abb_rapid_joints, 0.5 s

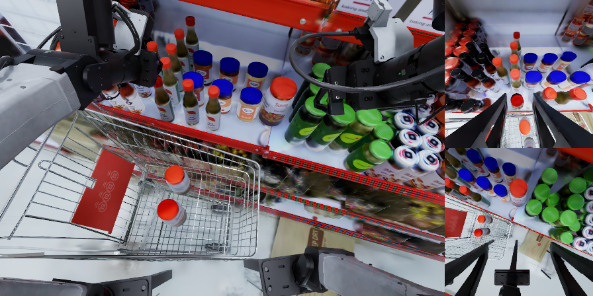R joints -12 78 97 -84 -7 -12, 277 -269 311, 45 2 -89, 2 -100 -1, 98. L joints -13 98 79 -17 7 5, 482 91 231, 75 -31 -58, -39 -92 0, 41. Camera 61 -9 583, 45 -11 -88, -12 -99 6
T_ROB_R: MoveAbsJ [-11.7,77.6,97.2,-83.8,-6.5,-11.6], vmax, fine, tool0;
T_ROB_R: g_MoveTo 98.2;
T_ROB_L: MoveAbsJ [-13.5,97.7,78.9,-17.1,7.3,5.5], vmax, fine, tool0;
T_ROB_L: g_MoveTo 41.1;

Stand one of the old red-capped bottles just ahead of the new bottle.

T_ROB_L: MoveAbsJ [-21.9,96.6,82.9,-27.9,1.1,0.5], vmax, fine, tool0;
T_ROB_L: g_MoveTo 41.4;
